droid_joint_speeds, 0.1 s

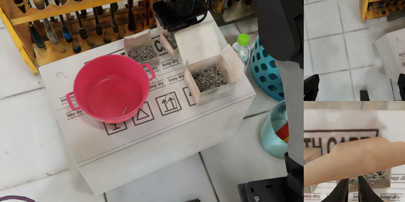R joints 24 125 99 -57 2 7, 410 -135 69, 12 1 -99, 28 -96 3, 11. L joints 12 74 91 -79 5 11, 271 353 314, 47 1 -88, -1 -100 -1, 90. Camera -117 -4 714, 47 -6 -88, -14 -99 0

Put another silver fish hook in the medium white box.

[0.00, 0.00, 0.00, 0.00, 0.00, 0.00, 0.93, 0.00, 0.00, 0.00, 0.00, 0.00, 0.00, 0.00]
